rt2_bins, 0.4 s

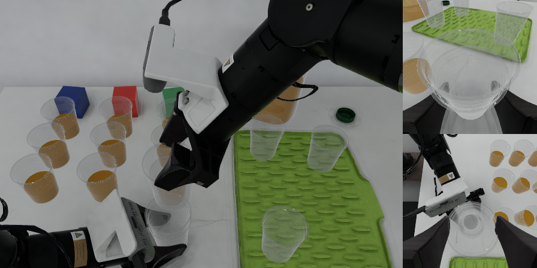R 284 55 210, 1 59 -81, 100 0 1, 58. L 282 70 31, 41 -80 -44, -89 -45 -1, 52. Camera 27 19 511, 70 0 -71, 0 -100 0

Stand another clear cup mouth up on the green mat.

0 155 50 120 127 125 43 96 128 128 128 128 128 128 111
